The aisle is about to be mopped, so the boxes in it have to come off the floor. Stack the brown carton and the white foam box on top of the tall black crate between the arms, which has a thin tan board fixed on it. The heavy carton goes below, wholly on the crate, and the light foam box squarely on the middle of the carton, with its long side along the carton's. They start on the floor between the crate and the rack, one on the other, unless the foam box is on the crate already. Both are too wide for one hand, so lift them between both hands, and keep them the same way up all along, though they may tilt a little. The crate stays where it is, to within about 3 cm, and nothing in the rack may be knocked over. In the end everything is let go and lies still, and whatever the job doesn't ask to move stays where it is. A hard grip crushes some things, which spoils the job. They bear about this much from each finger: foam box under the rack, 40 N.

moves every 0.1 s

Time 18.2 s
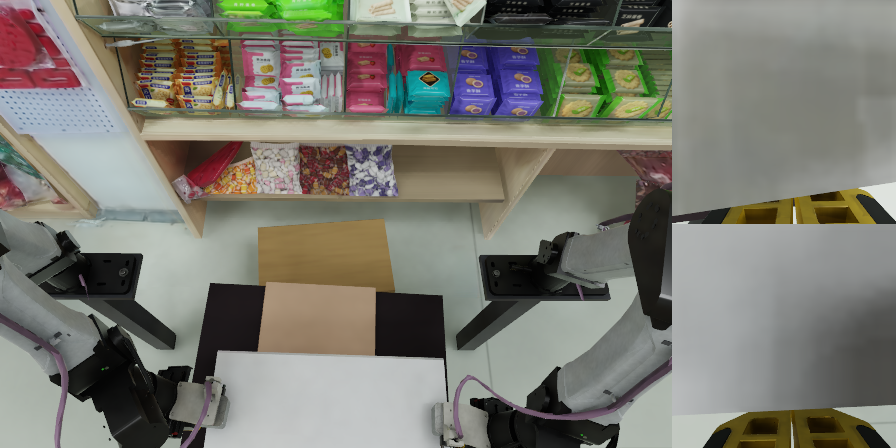C563 R550704258454589494510511599000 L449704267543589485490488401000

hold
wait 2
R500492505500499500500 L499492503
R501485511 L498485507499499500500
R503470523500497500500 L496470514500497500500
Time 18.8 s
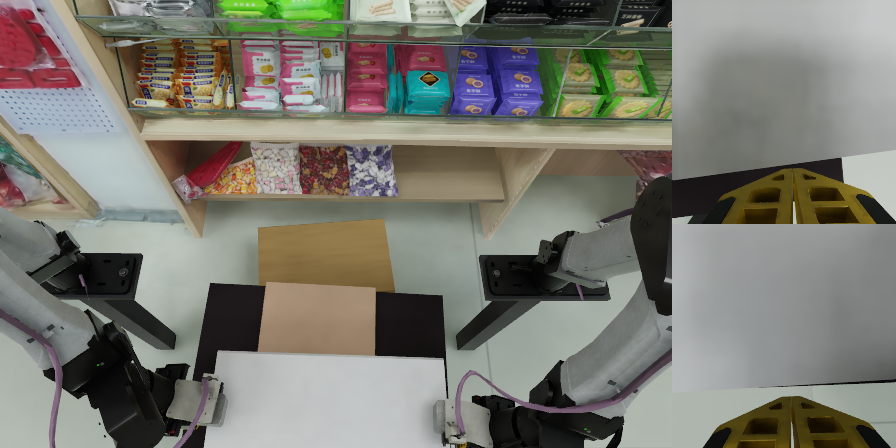C563 R550702258454588493510513599000 L448702267543589484490487401000

R504461534502495500500 L493462519501496501500
R505454544503494499500 L491455528502495503500
R507452548505492498500 L489454535504494504500
R509454554507492497500 L486455539505493505500
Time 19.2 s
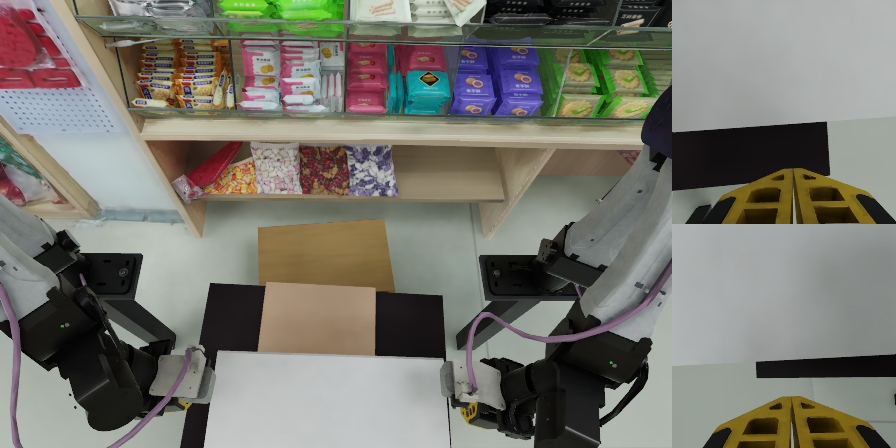C563 R549682268451586484507522597000 L447683273547586482494483402000

R512458558510492496500 L485456539505493506500
R512477560510497495500 L488469542504490506500
R511493560509501493500 L490484546502488507500
R508504557508505492500 L489496548501487508500
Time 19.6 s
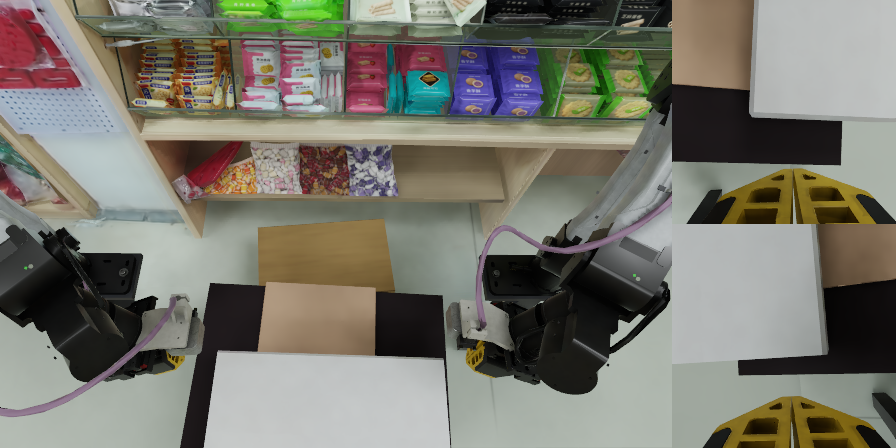C563 R549670285451586485510522597000 L446671285549586488506482402000

R509508541507503492500 L489503534501492508500
R507509536504504493500 L488508532499492508500
R505510536501506493500 L489510534497492508500
R502510544499509494500 L490510541496489507500
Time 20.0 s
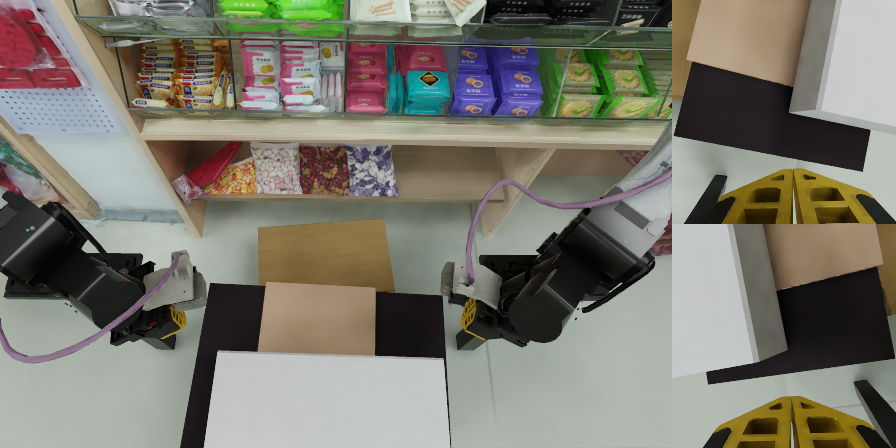C563 R549671298453588492523521595000 L445671299547588493523481404000

R503507531499505495500 L491507528496494506500
R504507528499503495500 L492506525496496506500
R503508529498503494500 L492507528495495506500
R502509539497508494500 L492508537494492506500
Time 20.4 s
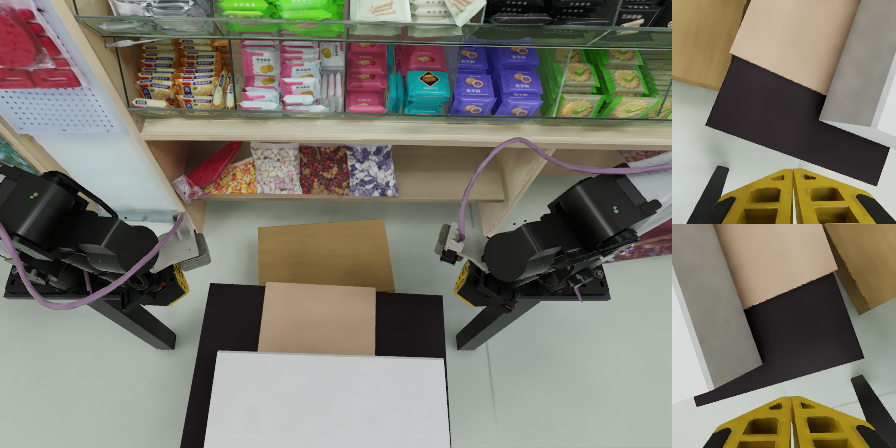C563 R548672311454589496538524589000 L443672311545589497537478410000

R502507526497503496500 L492506524495496505500
R502506521496500496500 L493506521495498505500
R500506523495500496500 L494506523494497504500
R498505534494505496500 L494506534493493504500
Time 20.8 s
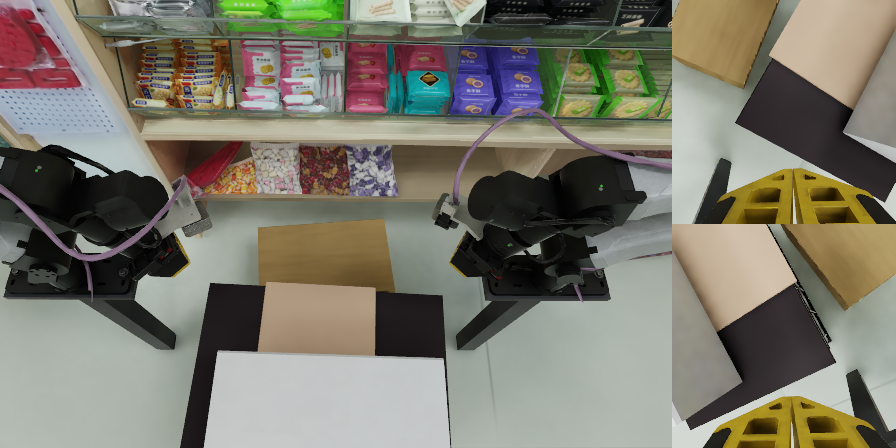C563 R549673324457590500552525582000 L442673323543590500550476417000

R497504522496501497500 L495506523494497503500
R493501520495499500500 L497505520493499503500
R488497524495500503500 L498504522492498503500
R486496538495506503500 L499504533492493502500
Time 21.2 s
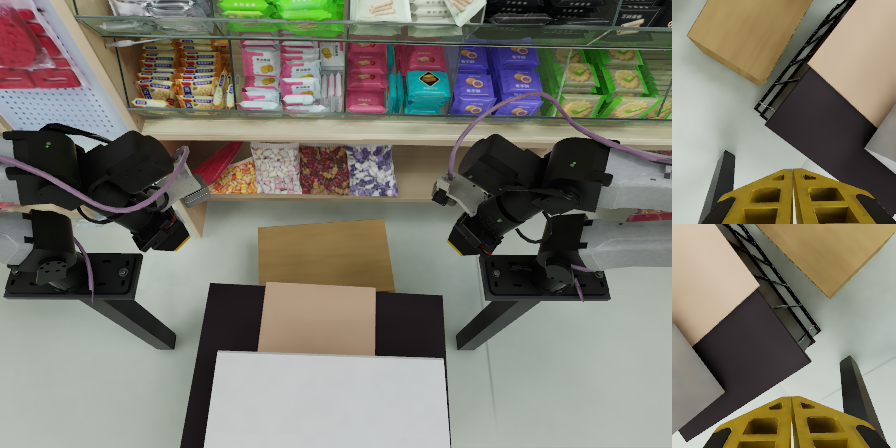C563 R551677333464593499563525573000 L439676334538592501562475426000

R484494528497502504500 L503498523494497500500
R482494529498502505500 L508495524495497497500
R483495533498504505500 L511493530495495496500
R484495542497509504500 L509496539494491496500
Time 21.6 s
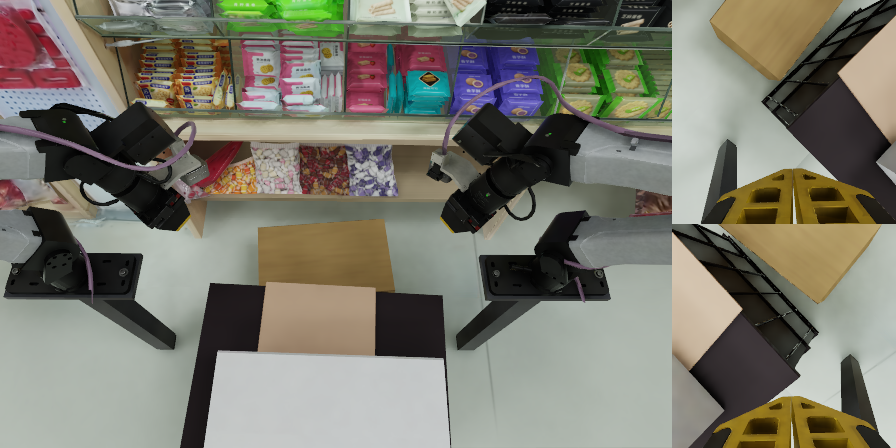C563 R550677344465594499571527565000 L437678344534594500572474436000

R484502544496513504514 L510502542494488496514
R484508542496515504506 L511507540494486495506
R486506531498511505500 L512504529496491494500
R486510528497514506500 L513509525496488493500
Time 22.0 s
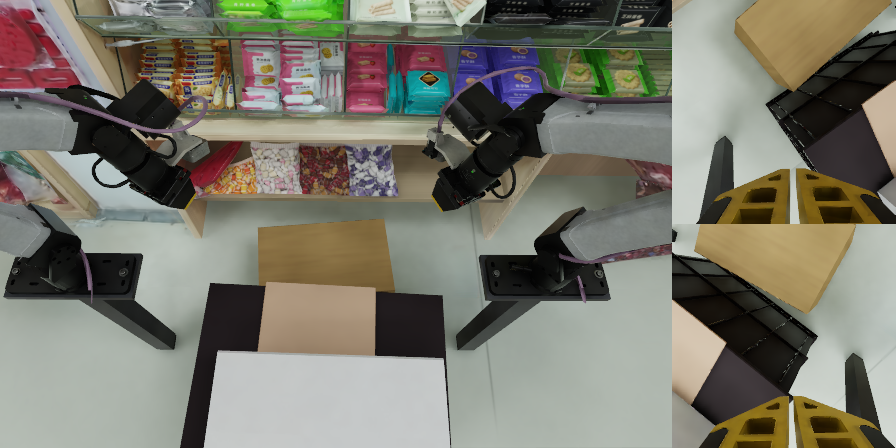C563 R549682354467594499581529552002 L436682354533595500582472450003

R486515528497517506500 L514513525495484493500
R489525526495522506505 L514524524493479493505
R491532521494524506505 L512532520492476493505
R493537514494526507505 L512537513493475492505
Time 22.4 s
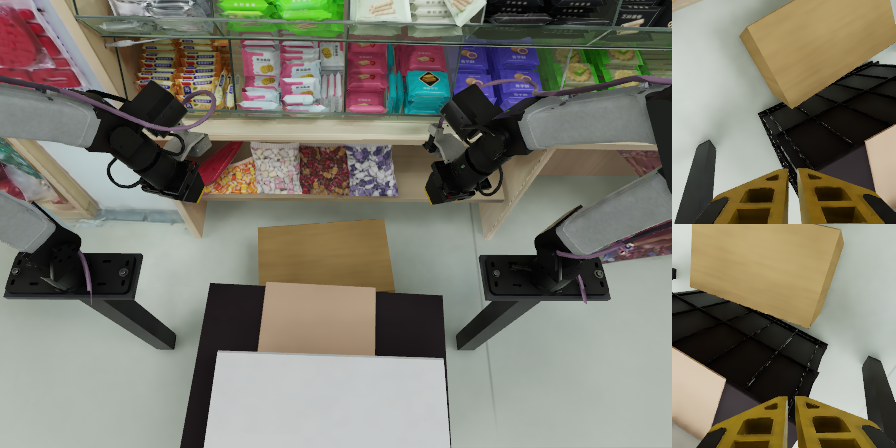C563 R548689360466594501588532535004 L437689360534594502589469465005

R494540510494527507500 L512539509493473492500
R493541509495527508500 L513540508494472491500
R492541510496528508500 L515540509495472491500
R491540512498528508505 L516540509496472491505
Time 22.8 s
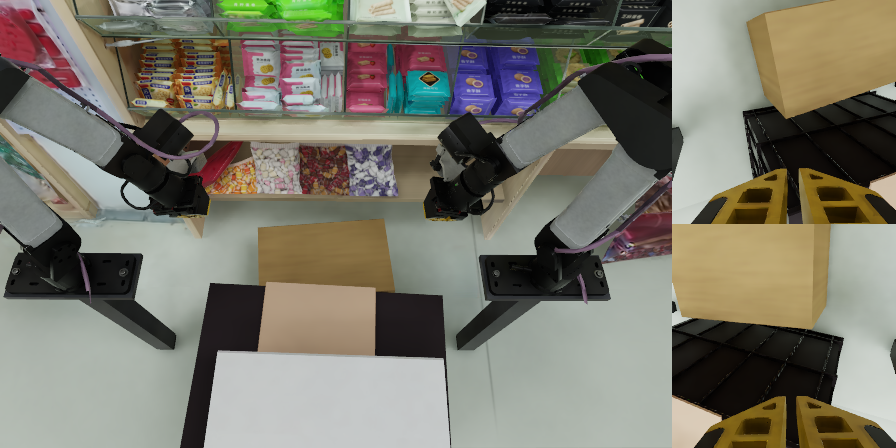C563 R550705359465594502594534504006 L437705359535594503594465497007

R491539513499528508505 L517540510497472491505
R492539514499529508505 L516540511498472491505
R492539515500529508500 L516540512498471492500
R492539515500529508500 L516539512498471492500
